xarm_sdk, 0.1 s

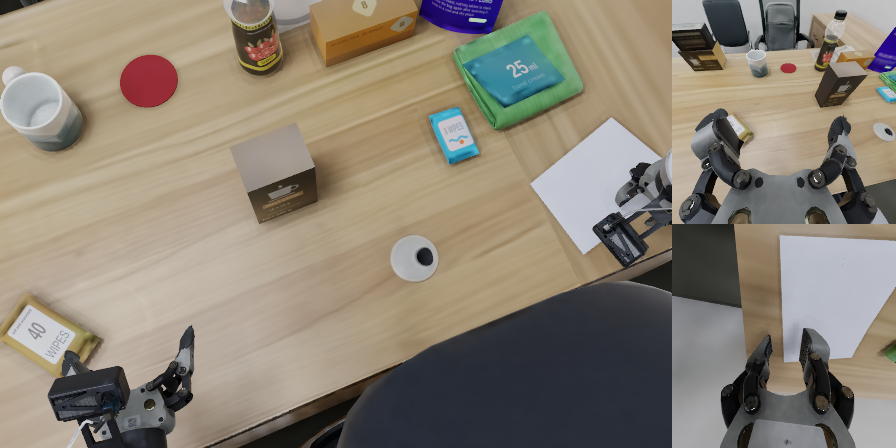R 285 -481 37, 1 0 -100, 97 23 1, 40. L 356 228 217, 95 -18 -25, -17 -98 3, 120. Camera 180 49 1039, 25 -10 -96, -39 -92 0
right.set_servo_cartesian([285.2, -480.7, 36.7, 179.6, -0.2, 103.2])
right.set_gripper_position(283)
left.set_servo_cartesian([355.7, 227.7, 217.1, 172.7, -75.3, -3.0])
left.set_gripper_position(850)

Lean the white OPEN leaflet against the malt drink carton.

right.set_servo_cartesian([282.8, -481.5, 28.4, 179.9, 0.0, 103.3])
